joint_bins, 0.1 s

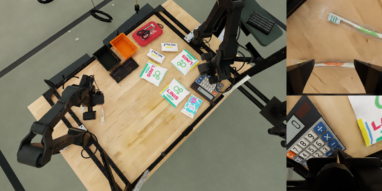R joints 56 88 45 -46 -1 86, -194 -334 34, 0 -1 -100, 86 -50 1, 0. L joints 35 77 40 -53 0 70, 109 304 61, 0 1 -100, 81 -59 -1, 77. Camera -198 199 888, 18 -17 -97, -67 -74 0

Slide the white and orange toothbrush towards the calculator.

128 129 128 130 128 128 0 129 127 128 128 128 128 248
